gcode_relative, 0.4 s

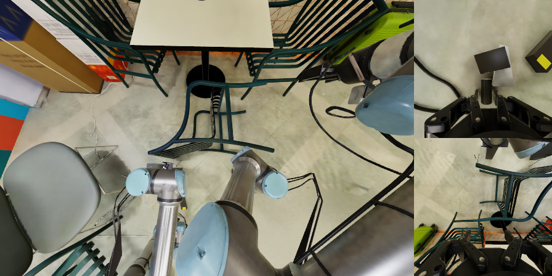R 375 -362 904, 47 1 -88, -1 100 0, 88. L -483 208 14, 4 6 -100, 86 -51 1, 39. Camera 76 -3 1250, 23 1 -97, 2 -100 -1

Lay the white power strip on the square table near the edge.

T2 G91 G1 X-0.5 Y0.0 Z5.6 A0.0 B0.0 C0.0 S0.3
